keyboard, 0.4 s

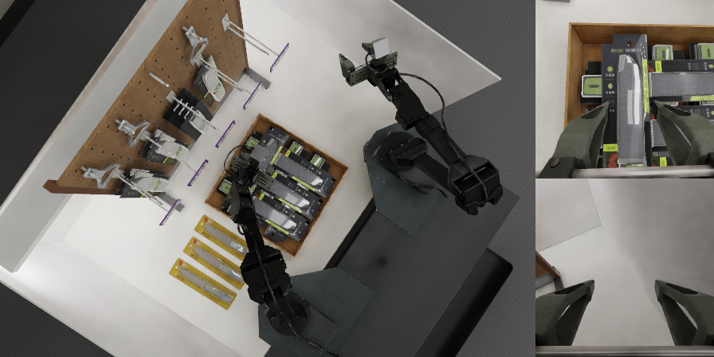R 249 1164 421, -41 56 72, 89 9 44, 69. L -19 1344 122, 31 84 44, 86 -5 -51, 54. Camera 1436, 0 100 5, 100 0 0

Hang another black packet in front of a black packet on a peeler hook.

L> d1 f3 s1
